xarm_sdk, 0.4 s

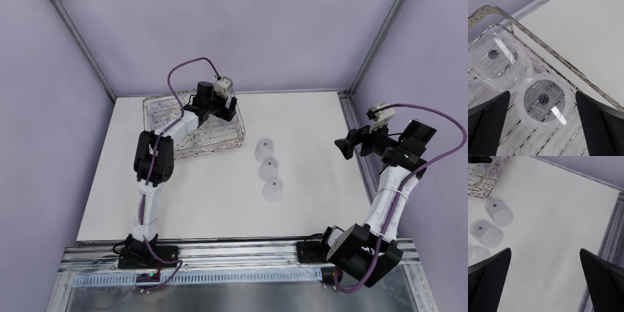R 298 -365 280, 85 41 -34, 44 -90 0, 90. L 583 28 108, 69 -53 -50, -61 -79 0, 84. Camera -156 -6 947, 51 1 -86, -3 -100 -2
right.set_servo_cartesian([298.1, -365.4, 279.5, 179.3, -70.1, 26.8])
right.set_gripper_position(850)
left.set_servo_cartesian([583.0, 28.5, 108.0, -179.8, -60.1, -37.9])
left.set_gripper_position(793)

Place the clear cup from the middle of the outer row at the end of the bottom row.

left.set_servo_cartesian([583.7, 28.6, 109.3, -180.3, -60.3, -37.0])
left.set_gripper_position(791)
